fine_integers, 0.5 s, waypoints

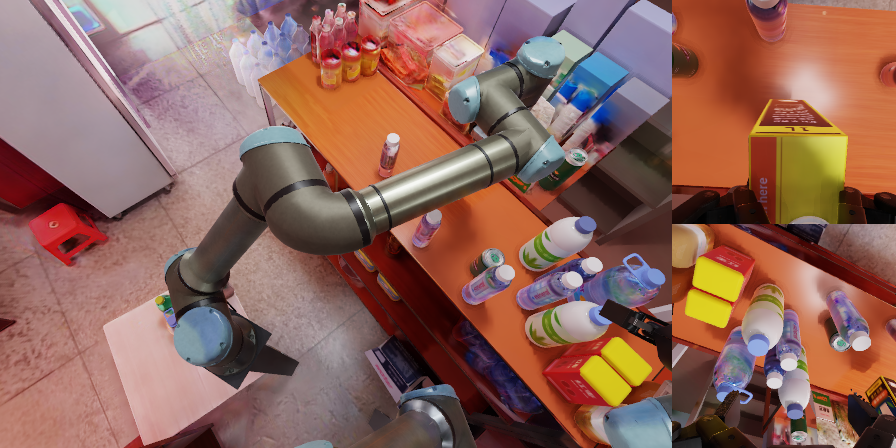R 372 -364 1227, 48 -1 -87, -1 100 -2, 88. L 719 -60 1056, 10 -3 -99, 37 93 0, 50. Camera 63 12 1793, 36 20 -91, 49 -87 0
37213,-36410,122670,-144,26361,-243,8752,71911,-6027,105560,5695,29861,-230,5038

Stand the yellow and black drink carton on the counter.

37213,-36411,122671,-144,26361,-243,8756,73926,-11205,97882,6219,29751,-264,1090
